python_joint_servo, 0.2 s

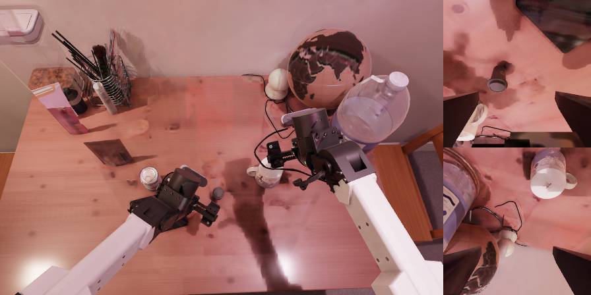R joints 18 105 108 -59 14 2, 454 -192 241, 56 -5 -83, -16 97 -17, 87. L joints -34 101 73 -32 -1 -1, 364 65 104, 40 -25 -88, 54 84 0, 87. Camera 150 6 865, 43 -2 -90, -2 -100 1
right.servo_j([0.319, 1.833, 1.878, -1.024, 0.244, 0.042])
right.gripper.move(0.087)
left.servo_j([-0.597, 1.764, 1.279, -0.558, -0.024, -0.009])
left.gripper.move(0.087)

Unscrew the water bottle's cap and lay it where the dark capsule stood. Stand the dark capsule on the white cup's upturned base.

right.servo_j([0.338, 1.827, 1.967, -1.069, 0.351, 0.138])
left.servo_j([-0.664, 1.805, 1.309, -0.538, -0.023, -0.006])
